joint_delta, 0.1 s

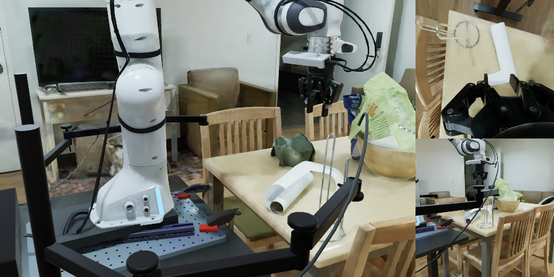R joints -19 -4 11 -130 2 127 -21, 507 -72 305, 1 1 -100, -19 98 1, 49. Camera -256 -889 571, 42 85 -31, 90 -44 0

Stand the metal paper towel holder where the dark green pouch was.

R479460473468497493465501
